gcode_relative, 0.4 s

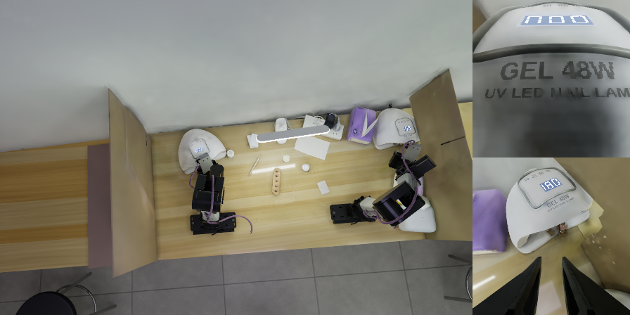R 232 -539 76, 65 -27 -71, -40 -92 -2, 30. L 274 337 21, 77 32 -55, 39 -92 0, 39. Camera -39 212 1423, 22 -2 -97, -7 -100 0

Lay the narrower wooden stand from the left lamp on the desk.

T1 G91 G1 X-5.9 Y8.2 Z5.2 A-0.6 B-0.5 C0.3 S28.7
T2 G91 G1 X-0.5 Y-0.3 Z-0.3 A-0.1 B0.1 C0.0 S37.7
